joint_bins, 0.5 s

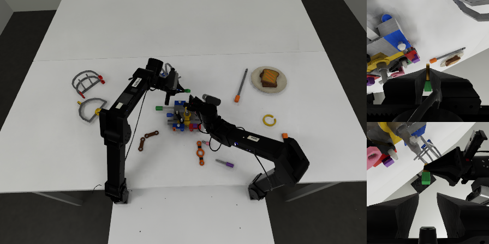R joints 43 86 51 20 24 46, 372 -35 151, 92 33 -22, -12 77 63, 29. L joints -19 124 112 -48 44 81, 443 11 112, 11 -78 -62, 88 -21 42, 6. Camera -170 9 908, 49 0 -87, -3 -100 -2

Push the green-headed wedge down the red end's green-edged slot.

109 100 119 94 73 84 86 128 128 128 128 128 128 0
